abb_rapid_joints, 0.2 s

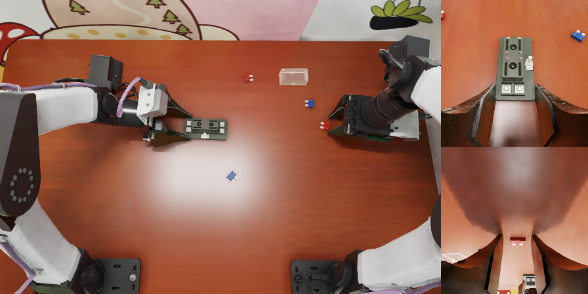R joints -12 108 65 -47 -6 86, 321 -264 12, 1 10 -100, -99 14 1, 35. L joints -4 118 55 -18 76 77, 312 69 19, -3 -97 -24, -100 2 6, 48. Camera 103 -9 675, 24 0 -97, 1 -100 0
T_ROB_R: MoveAbsJ [-11.9,108.3,65.0,-47.5,-5.7,86.0], vmax, fine, tool0;
T_ROB_R: g_MoveTo 34.6;
T_ROB_L: MoveAbsJ [-4.4,117.7,55.0,-17.7,75.9,76.7], vmax, fine, tool0;
T_ROB_L: g_MoveTo 47.8;

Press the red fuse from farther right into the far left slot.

T_ROB_R: MoveAbsJ [-11.9,108.3,64.9,-47.4,-5.8,85.9], vmax, fine, tool0;
T_ROB_R: g_MoveTo 24.7;
T_ROB_L: MoveAbsJ [-4.5,114.2,54.0,-17.6,75.7,76.6], vmax, fine, tool0;
T_ROB_L: g_MoveTo 37.5;
